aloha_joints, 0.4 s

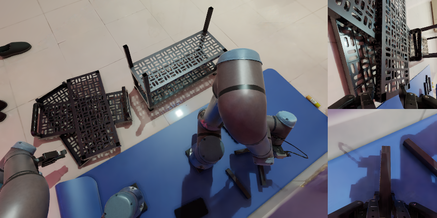R joints -38 -93 149 -148 -120 -94, -186 -474 57, -41 28 -87, 55 83 0, 22. L joints 122 -73 112 -96 -135 232, 369 403 123, 3 -81 -59, -9 -59 80, 48. Camera -2 24 1003, 34 -20 -92, -51 -86 0
[2.134, -1.266, 1.959, -1.670, -2.350, 4.047, 0.55, -0.661, -1.623, 2.593, -2.575, -2.098, -1.638, 0.25]

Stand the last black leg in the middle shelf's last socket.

[2.134, -1.266, 1.959, -1.670, -2.350, 4.047, 0.56, -0.661, -1.738, 2.549, -2.415, -2.098, -1.638, 0.00]
